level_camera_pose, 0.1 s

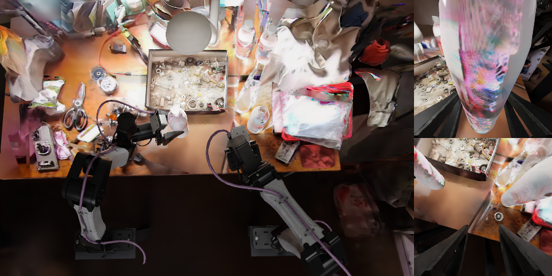R 100 1099 217, -13 84 52, 95 -4 29, 51. L -108 1138 311, 95 16 27, 29 -8 -95, 61. Camera 1254, 0 97 22, 100 0 0
R525775304487584552595496529051 L473784328595516527529492405061

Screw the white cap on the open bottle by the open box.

R532778309495571570599495512052 L475786324597511520520500402021
